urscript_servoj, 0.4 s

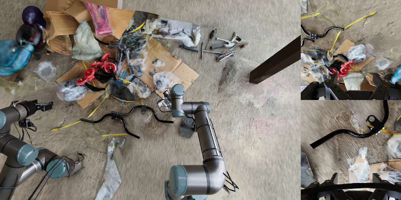R joints 99 -72 98 -119 -88 51, 567 -215 134, 3 5 -100, 67 74 6, 87. L joints 73 -126 111 -103 -81 -16, 377 515 430, 50 1 -87, -2 100 0, 88. Camera 228 -118 1344, 26 4 -96, 14 -99 0
servoj([1.7276, -1.2486, 1.7072, -2.0695, -1.5272, 0.8932]) # right
rq_move(1) # right
servoj([1.2723, -2.1980, 1.9326, -1.7975, -1.4148, -0.2757]) # left
rq_move(0) # left

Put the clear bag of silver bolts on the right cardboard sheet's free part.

servoj([1.8655, -1.1083, 1.6750, -2.1348, -1.5715, 1.1302]) # right
